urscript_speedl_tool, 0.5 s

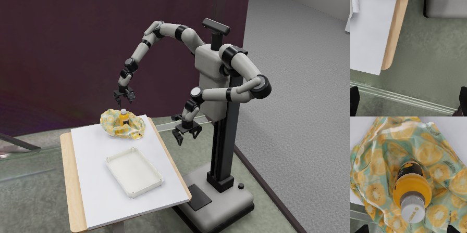R -302 1029 1641, 0 100 0, -82 0 -58, 68. L 59 999 1251, 1 100 0, 81 -1 59, 90. Base. Camera 1242, 0 56 83, 100 0 0

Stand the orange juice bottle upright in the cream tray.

speedl(in_tool([-0.020, 0.009, 0.003, 0.00, 0.00, 0.00]), a=5) # right
rq_move(63) # right
speedl(in_tool([0.000, 0.000, 0.000, 0.00, 0.00, 0.00]), a=5) # left
rq_move(2) # left
set_base([0.000, 0.000, 0.000])
